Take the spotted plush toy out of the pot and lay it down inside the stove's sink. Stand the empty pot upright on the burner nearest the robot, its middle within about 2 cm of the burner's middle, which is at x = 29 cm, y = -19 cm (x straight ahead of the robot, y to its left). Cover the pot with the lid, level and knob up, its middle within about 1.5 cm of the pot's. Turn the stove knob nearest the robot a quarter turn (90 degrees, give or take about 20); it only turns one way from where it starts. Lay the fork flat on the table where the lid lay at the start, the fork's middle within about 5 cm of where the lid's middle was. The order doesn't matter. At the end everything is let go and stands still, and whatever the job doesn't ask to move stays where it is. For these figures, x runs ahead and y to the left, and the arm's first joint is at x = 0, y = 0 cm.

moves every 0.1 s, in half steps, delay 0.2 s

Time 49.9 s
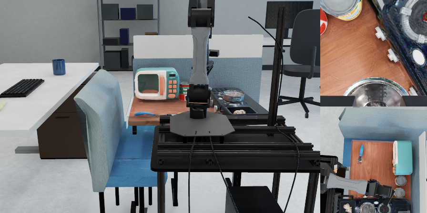C516 R546585610510598519589500455011

R560470494508482498491
R578470497508482498491
R562470501508486498491
R562468505508482496491
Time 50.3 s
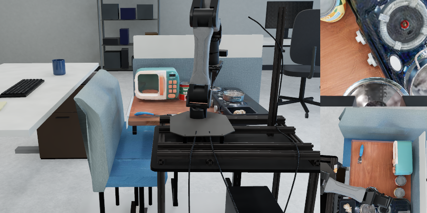C516 R556585607508598519592500460011

R568468505508482498491
R584468501508482496491
R566472505506486496491
R558474506506484496491
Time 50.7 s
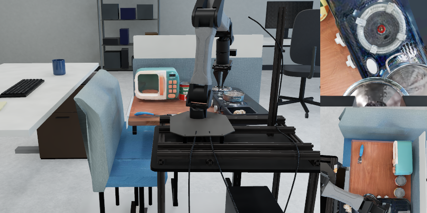C516 R567584604507598520594500465011

R556476508506484496491
R556478506508486496491
R540490504506490498491
R522498505504490498491
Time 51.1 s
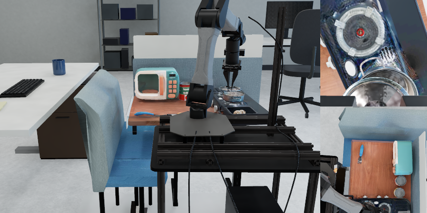C516 R576584602506598520595500470011

R512504508504492500491
R508504508504496500491
R506508504
R502510502
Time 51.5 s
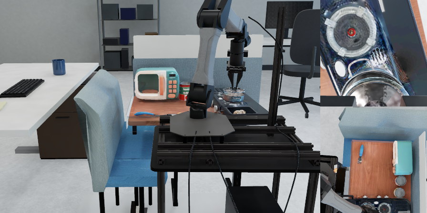C516 R578586602505598521596500473011

R502512502
R502508504
R498502508502498500491
R494496510502496498491
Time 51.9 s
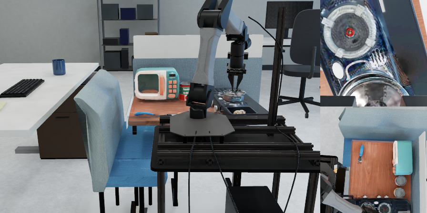C516 R578588602505598521596501473011

R494496510
R496496508
R498494506
R496494506
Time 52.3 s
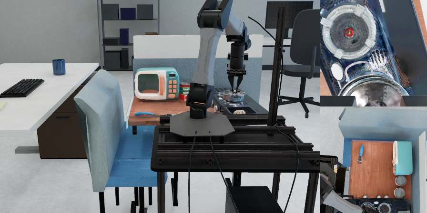C516 R578589602505598521596501473011

R496494506
R498494506
R498494506
R498494506
R500494504
R502494502
R502496502
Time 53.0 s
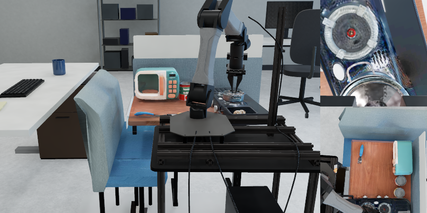C516 R578589602505598521597501474011

R502496502
R502496502
R502496502
R502496502
R502496502
R502496502
R502496502
R502496502
R502496502
R502496502
R502496502
R502496502
R502496502
R502496502
R506488498504502498514
R510482496506504498514
R514468499508502496513
R514462503508502496500
R490464498502496496500
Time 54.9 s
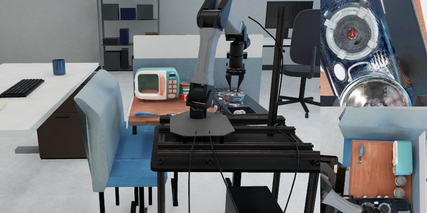C516 R578587603506597523597500475024

R466468489496490498500
R442484490492482492500
R424500497493474486500
R438514489490480490500
